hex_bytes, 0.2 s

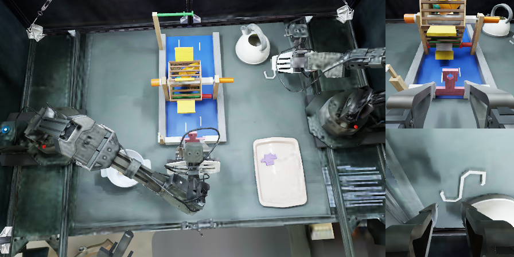R 310 912 532, -3 87 50, -100 -1 -5, 29. L -10 883 246, -2 44 90, 100 -1 3, 44. Camera 970, -1 95 32, 100 1 0

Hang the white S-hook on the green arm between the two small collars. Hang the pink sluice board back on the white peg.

80B8EA8E080F8048118F082C7FF7F77FA76F7FB4A9
